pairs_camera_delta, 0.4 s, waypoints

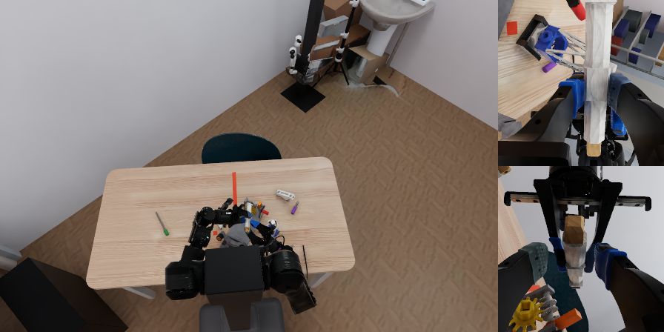R 4 241 1195, -74 -66 11, 45 -62 -64, 43. L -4 209 1216, 85 13 51, 48 -61 -63, 20. Camera 1334, -1 -51 -86

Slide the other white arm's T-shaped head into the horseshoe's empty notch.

R: position x=-6 y=-6 z=+0 rotation rx=+0.0 ry=-0.3 rz=+0.1 grip=-5 | L: position x=+0 y=+1 z=+0 rotation rx=+0.0 ry=+0.0 rz=+0.1 grip=-20
